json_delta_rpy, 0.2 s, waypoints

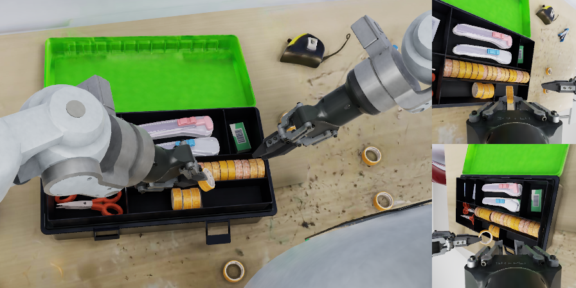R 306 -81 177, -4 64 -77, 0 -77 -64, 21. L 290 22 169, 3 -61 -79, 3 -79 61, 12. Camera 26 194 932, 37 -25 -90, -26 -95 16

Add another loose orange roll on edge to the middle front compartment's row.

{"right": {"position": {"x": 41.9, "y": -51.1, "z": -7.0}, "rotation": {"roll": -12.0, "pitch": 0.0, "yaw": -5.5}, "grip": 0.22}, "left": {"position": {"x": 2.3, "y": 17.3, "z": 1.2}, "rotation": {"roll": 11.5, "pitch": -0.1, "yaw": -4.1}, "grip": 0.00}}
